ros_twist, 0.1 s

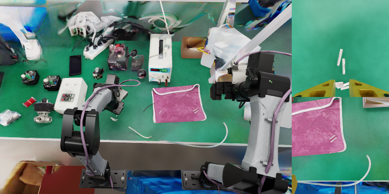R 277 -275 308, 46 0 -89, -1 -100 -1, 94. L 324 198 57, 14 -2 -99, -42 -90 -4, 14. Camera -86 35 887, 51 1 -86, 1 -100 0

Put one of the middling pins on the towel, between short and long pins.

right_twist: {linear: {x: 0.000, y: 0.000, z: 0.000}, angular: {x: 0.00, y: 0.00, z: 0.00}}
right_gripper: {position: 0.094}
left_twist: {linear: {x: -0.023, y: 0.016, z: -0.091}, angular: {x: 0.04, y: 0.31, z: 0.01}}
left_gripper: {position: 0.015}
